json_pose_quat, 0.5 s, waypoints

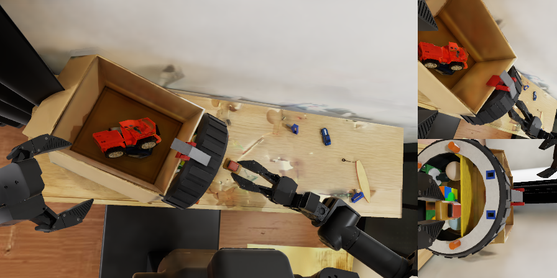R 275 -93 209, 36 91 -22, 93 -37 -2, 29. L 249 302 394, 28 -57 -77, -90 -44 0, 108. Camera 277 230 1019, 9 -27 -96, 8 -96 28
{"right": {"position": [0.275, -0.093, 0.209], "rotation": [0.355, -0.650, -0.435, -0.512], "gripper": 0.029}, "left": {"position": [0.249, 0.302, 0.394], "rotation": [0.181, 0.799, -0.497, 0.287], "gripper": 0.108}}

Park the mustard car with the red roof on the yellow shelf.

{"right": {"position": [0.291, -0.047, 0.217], "rotation": [0.354, -0.647, -0.440, -0.512], "gripper": 0.000}, "left": {"rotation": [0.181, 0.798, -0.497, 0.287]}}
